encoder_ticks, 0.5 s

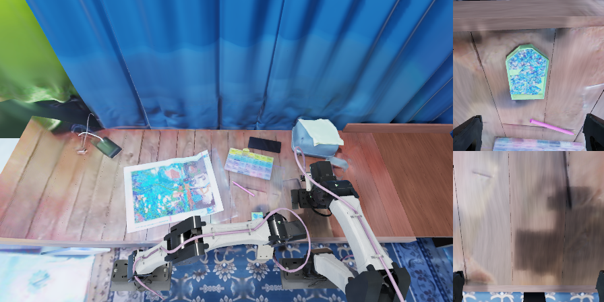R joints 4 65 53 -65 1 4, 216 -296 150, 23 0 -97, 1 -100 0, 89. L joints -81 130 114 -71 -20 100, 130 -130 96, 34 1 -94, 1 100 1, 66. Camera -87 26 993, 53 -3 -85, -1 -100 3
2095,2792,2651,1312,2057,2089,89,1130,3532,3347,1242,1821,3188,66

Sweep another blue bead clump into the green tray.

2095,2792,2651,1313,2057,2089,90,1131,3539,3359,1236,1815,3188,66
